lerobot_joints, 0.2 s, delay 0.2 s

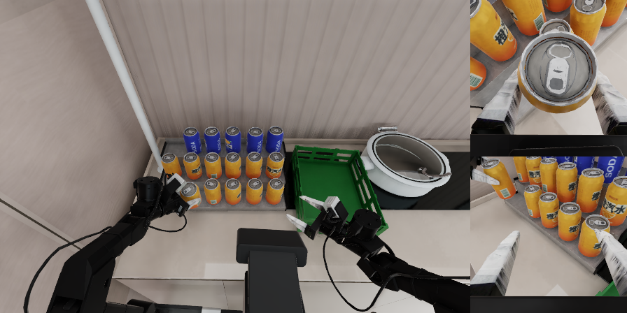R joints 29 72 -30 -39 21 -3, 279 -124 254, 62 77 -15, 77 -64 -8, 85. L joints -5 79 -46 -6 -26 25, 342 230 204, 71 -49 -51, -63 -76 -15, 66. Camera -46 46 843, 66 4 -75, 6 -100 -1
{"right_j1.pos": 28.6, "right_j2.pos": 72.4, "right_j3.pos": -29.7, "right_j4.pos": -38.5, "right_j5.pos": 21.3, "right_j6.pos": -2.8, "right_grip.pos": 85, "left_j1.pos": -5.4, "left_j2.pos": 78.7, "left_j3.pos": -45.8, "left_j4.pos": -5.6, "left_j5.pos": -25.6, "left_j6.pos": 25.4, "left_grip.pos": 65}

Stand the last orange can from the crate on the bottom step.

{"right_j1.pos": 29.1, "right_j2.pos": 69.6, "right_j3.pos": -20.7, "right_j4.pos": -47.1, "right_j5.pos": 19.1, "right_j6.pos": -6.1, "right_grip.pos": 85, "left_j1.pos": -1.2, "left_j2.pos": 93.4, "left_j3.pos": -46.6, "left_j4.pos": -14.9, "left_j5.pos": -25.6, "left_j6.pos": 18.0, "left_grip.pos": 24}
